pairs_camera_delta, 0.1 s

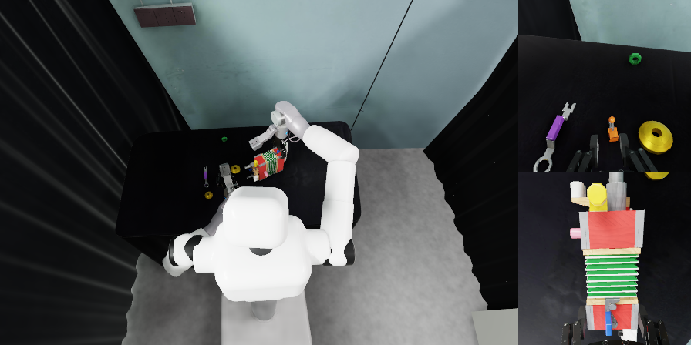R 93 -99 1332, 0 48 88, -48 -77 42, 60. L -180 12 1395, -32 -52 80, 94 -30 17, 29. Camera 1278, 0 -48 -88

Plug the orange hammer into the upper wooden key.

R: position x=+0 y=+0 z=+0 rotation rx=+0.0 ry=+0.0 rz=+0.1 grip=-40 | L: position x=-2 y=+4 z=+9 rotation rx=-0.2 ry=+0.0 rz=-0.2 grip=+1
